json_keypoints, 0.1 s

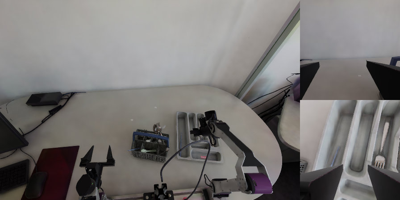R 323 -294 116, 37 11 -92, 3 -99 -10, 44. L 236 284 224, 100 -6 3, -6 -100 -2, 87. Camera -56 38 906, 66 -4 -75, -8 -100 -2
{"right": {"points": [278.3, -306.5, 227.0, 322.1, -261.7, 119.7, 324.1, -325.5, 113.1]}, "left": {"points": [116.3, 290.7, 220.6, 232.9, 230.3, 223.1, 239.1, 337.1, 224.7]}}

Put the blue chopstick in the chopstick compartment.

{"right": {"points": [292.2, -274.7, 241.5, 334.0, -227.9, 134.2, 332.9, -292.0, 125.4]}}
